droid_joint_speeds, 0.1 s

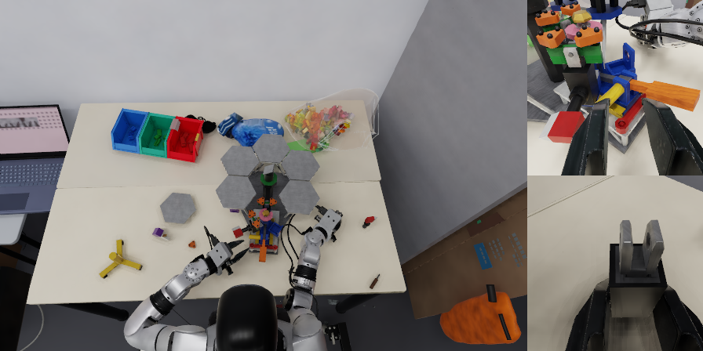R joints -40 0 -31 18 -1 35 -32, 391 -286 20, 64 -63 -44, -69 -72 2, 26. L joints -21 56 -25 -35 -49 24 -11, 269 24 117, 55 -80 -25, -83 -55 -7, 23. Camera -16 -21 1102, 47 -2 -88, -1 -100 1

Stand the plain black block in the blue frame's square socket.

[0.88, 0.08, 0.37, -1.34, 0.08, 0.60, 0.54, 1.00, 0.00, 0.00, 0.00, 0.00, 0.00, 0.00, 0.00, 0.71]
